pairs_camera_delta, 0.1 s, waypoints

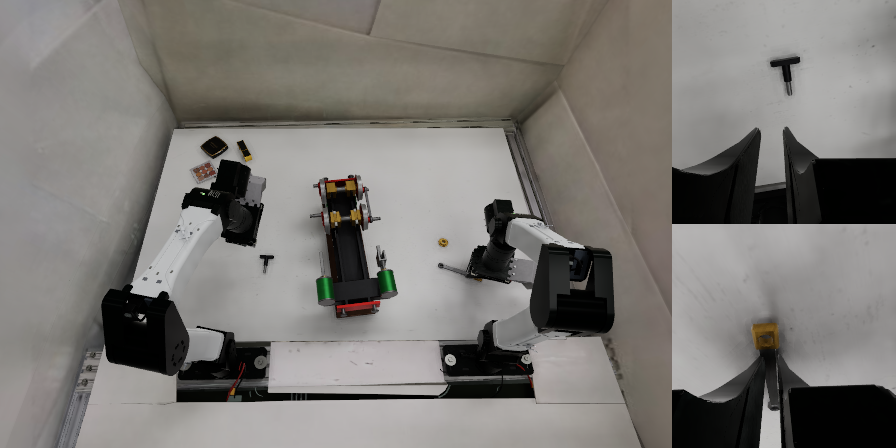R 360 130 1009, 11 54 83, -37 80 -47, 11. L -209 41 921, 8 16 98, 98 17 -11, 19. Camera 953, 0 -51 -86

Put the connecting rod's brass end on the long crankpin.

R: position x=+1 y=-9 z=-17 rotation rx=+0.0 ry=+0.0 rz=+0.1 grip=-11 | L: position x=+0 y=+0 z=+0 rotation rx=-0.2 ry=-0.1 rz=+0.2 grip=+1
